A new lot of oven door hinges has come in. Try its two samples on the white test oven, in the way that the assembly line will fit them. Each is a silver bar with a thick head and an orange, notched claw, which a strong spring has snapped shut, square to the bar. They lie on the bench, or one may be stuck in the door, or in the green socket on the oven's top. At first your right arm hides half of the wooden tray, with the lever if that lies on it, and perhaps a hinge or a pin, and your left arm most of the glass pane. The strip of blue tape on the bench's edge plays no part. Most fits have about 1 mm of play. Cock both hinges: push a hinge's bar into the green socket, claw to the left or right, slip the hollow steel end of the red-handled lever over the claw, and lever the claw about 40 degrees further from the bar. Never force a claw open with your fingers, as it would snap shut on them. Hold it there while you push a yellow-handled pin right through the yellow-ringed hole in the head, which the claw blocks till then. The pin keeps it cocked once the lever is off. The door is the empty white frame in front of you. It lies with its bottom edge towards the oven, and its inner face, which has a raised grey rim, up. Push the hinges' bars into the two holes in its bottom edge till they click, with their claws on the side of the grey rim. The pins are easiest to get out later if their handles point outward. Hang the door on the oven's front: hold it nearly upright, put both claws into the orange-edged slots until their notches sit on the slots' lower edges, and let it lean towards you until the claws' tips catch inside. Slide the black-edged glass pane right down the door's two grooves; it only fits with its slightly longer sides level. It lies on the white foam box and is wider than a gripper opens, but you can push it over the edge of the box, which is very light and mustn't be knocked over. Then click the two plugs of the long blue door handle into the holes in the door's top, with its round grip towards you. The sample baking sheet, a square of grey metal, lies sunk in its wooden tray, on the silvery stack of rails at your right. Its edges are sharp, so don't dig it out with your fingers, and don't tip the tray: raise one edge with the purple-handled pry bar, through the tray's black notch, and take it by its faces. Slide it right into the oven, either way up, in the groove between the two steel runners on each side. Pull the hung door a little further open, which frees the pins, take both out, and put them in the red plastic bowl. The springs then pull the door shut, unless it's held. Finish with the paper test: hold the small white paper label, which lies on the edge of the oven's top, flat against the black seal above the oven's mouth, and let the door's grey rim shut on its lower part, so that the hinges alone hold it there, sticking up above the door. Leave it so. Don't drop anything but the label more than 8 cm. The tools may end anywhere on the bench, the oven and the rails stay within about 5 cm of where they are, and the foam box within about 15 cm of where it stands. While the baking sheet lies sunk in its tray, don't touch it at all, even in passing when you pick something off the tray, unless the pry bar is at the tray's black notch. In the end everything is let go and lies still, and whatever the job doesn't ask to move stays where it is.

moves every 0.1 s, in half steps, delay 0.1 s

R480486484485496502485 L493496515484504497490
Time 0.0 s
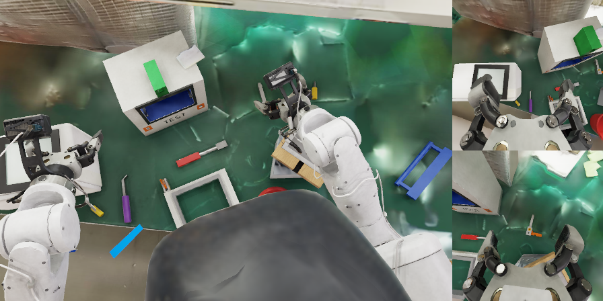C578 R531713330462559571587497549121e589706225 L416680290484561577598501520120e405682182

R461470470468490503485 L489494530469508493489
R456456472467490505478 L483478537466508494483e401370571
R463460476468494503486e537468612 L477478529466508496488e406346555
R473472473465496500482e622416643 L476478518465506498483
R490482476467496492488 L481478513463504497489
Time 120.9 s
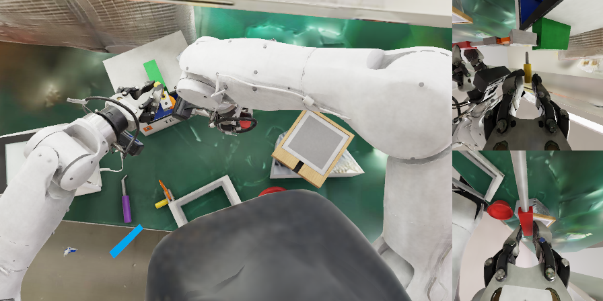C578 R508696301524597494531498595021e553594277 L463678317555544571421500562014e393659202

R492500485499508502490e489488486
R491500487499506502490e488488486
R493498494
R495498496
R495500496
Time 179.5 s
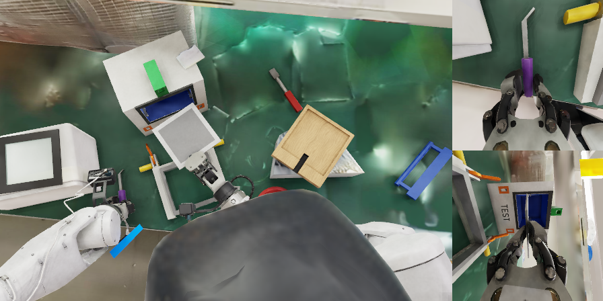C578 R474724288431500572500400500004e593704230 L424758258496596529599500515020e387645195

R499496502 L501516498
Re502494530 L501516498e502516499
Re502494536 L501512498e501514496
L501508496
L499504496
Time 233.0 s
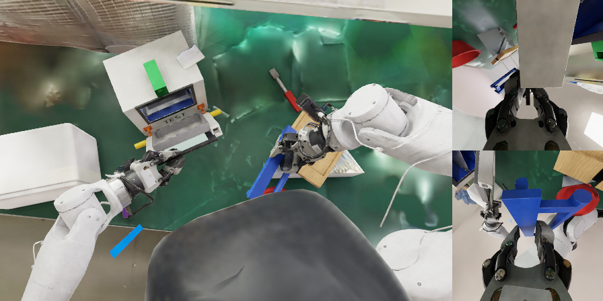C578 R528699280436575484573552455031e636641251 L473706286576533557465448578005e402679174

L498512508
L500510506
L500510506
L500510508
L500510508
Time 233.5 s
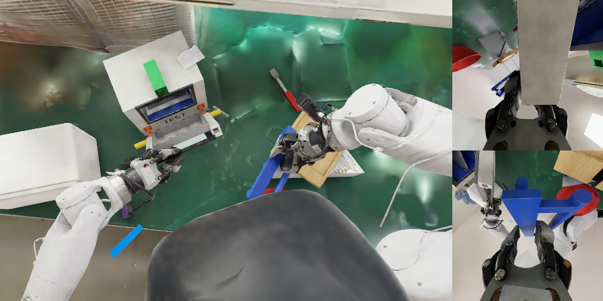C578 R528699280436575484573552455031e636641251 L472710288576533556465448578005e402680176

L500510506
L501506504
hold
hold
hold
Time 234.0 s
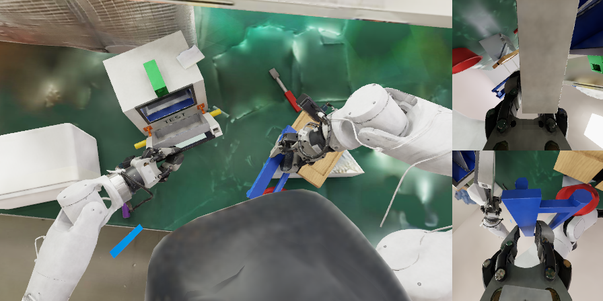C578 R528699280436575484573552455031e636641251 L472711289575533556465448578005e403680177

hold
L502498501501502498514
L502498501501500498506
hold
hold
hold
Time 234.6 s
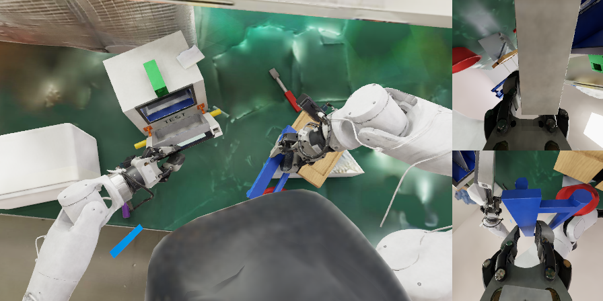C578 R528699280436575484573552455031e636641251 L472711289576533556464448578011e402680176

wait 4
L501498498
L501496496
R499500502499502502490 L497478474505502506500
R498500501 L494464452507504512500
R479504502501510502490 L478484441511508520500
R459502504501516504490 L468510438515510527500
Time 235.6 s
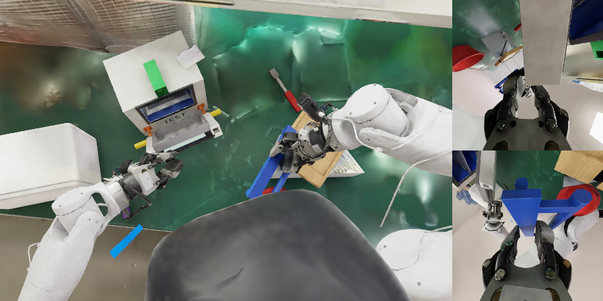C578 R527699281435575486571553454031e636642251 L471707283575534556469443576011e400676172

R463500497499510504490 L471518456510506522500
R452500500499514504490 L475516457511508520505
R436500506501522504490 L470518453515512527505
R446498498499516504490 L476516463508508521500
R446498498498516501490 L479512466509508519500
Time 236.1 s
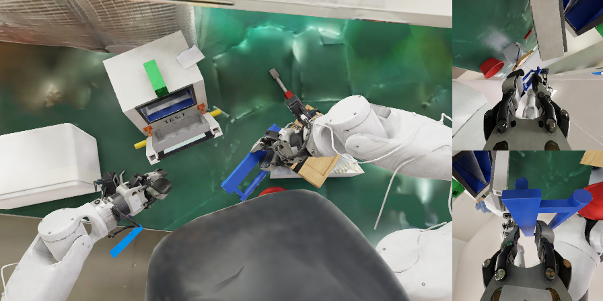C578 R515700282432573497561555443031e631649258 L463711271570544555489429570015e393662164

R433498507498520499490 L476516463513512527500
R444494500499512502490 L480514471510510522500
R443494502499514502490 L484510476511508520500
R434496510498522499490 L481514473513510525500
R444494500498516501490 L485512479508508521500
